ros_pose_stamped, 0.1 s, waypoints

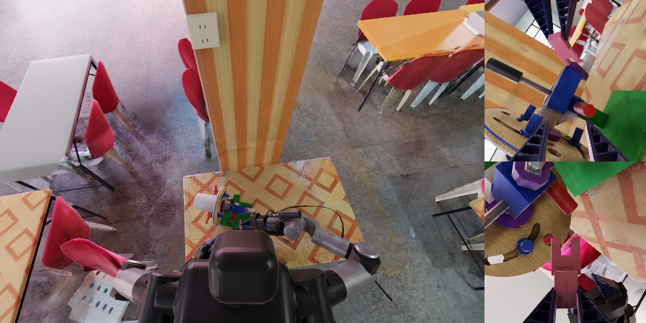R 277 -12 206, 18 78 -60, -72 -31 -62, 19. L 227 99 162, 71 -70 6, -33 -41 -85, 35. Camera 37 -32 1314, 48 2 -88, 0 -100 -2
right_pose: {position: {x: 0.2767, y: -0.0123, z: 0.2057}, orientation: {x: -0.803, y: 0.393, z: 0.102, w: 0.436}}
right_gripper: {position: 0.0191}
left_pose: {position: {x: 0.2273, y: 0.0992, z: 0.1622}, orientation: {x: -0.425, y: 0.538, z: -0.722, w: 0.091}}
left_gripper: {position: 0.0353}

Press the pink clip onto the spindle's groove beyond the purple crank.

right_pose: {position: {x: 0.2871, y: -0.0169, z: 0.2104}, orientation: {x: -0.777, y: 0.433, z: 0.117, w: 0.443}}
right_gripper: {position: 0.0000}
left_pose: {position: {x: 0.2270, y: 0.0987, z: 0.1624}, orientation: {x: -0.426, y: 0.538, z: -0.722, w: 0.091}}
left_gripper: {position: 0.0361}
